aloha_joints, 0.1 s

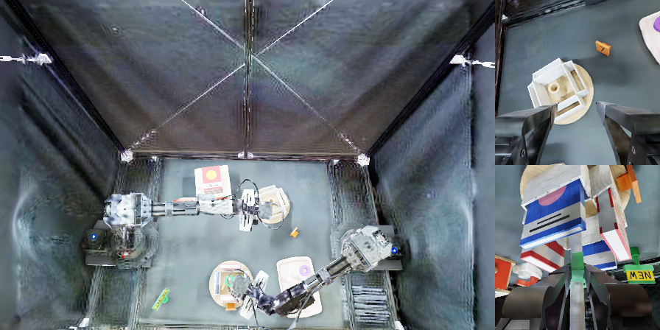R joints 32 17 2 -44 54 83, -171 16 162, 30 59 -75, -89 47 2, 12. L joints 10 14 4 9 38 12, 105 -55 171, 18 -55 -82, -96 9 -27, 45. Camera -224 9 1256, 44 -1 -90, 1 -100 2
[0.167, 0.240, 0.068, 0.158, 0.656, 0.215, 0.74, 0.561, 0.303, 0.039, -0.775, 0.949, 1.441, 0.19]

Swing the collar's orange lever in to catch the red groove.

[0.226, 0.320, -0.013, 0.122, 0.640, 0.148, 0.76, 0.561, 0.313, 0.043, -0.770, 0.947, 1.440, 0.00]
